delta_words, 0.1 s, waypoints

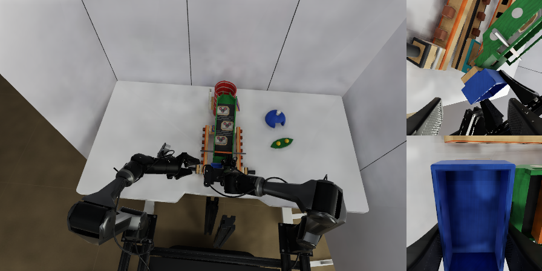R 97 910 356, 0 86 51, 5 -51 86, 52. L -35 874 358, 82 54 20, 48 -83 28, 59. Camera 993, 1 87 49, 100 -1 0

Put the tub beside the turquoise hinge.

R right 3 down 1 near 5 tipnear 1 tipright 1 close 40 L left 1 away 1 tipaway 0 open 1
